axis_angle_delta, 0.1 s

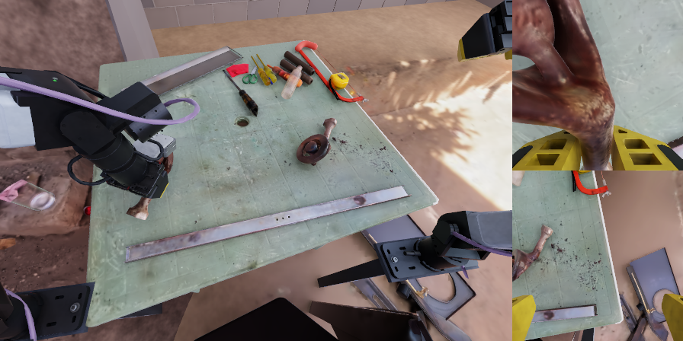R 271 -443 302, 47 0 -88, 1 -100 1, 94. L 202 187 65, 11 -3 -99, -43 -90 -2, 19. Camera -35 17 481, 52 -12 -85, -14 -99 6

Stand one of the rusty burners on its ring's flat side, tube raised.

left position: 0.3 -1.1 1.6; rotation: -0.91 0.19 0.37 16.2; gripper: 0.0
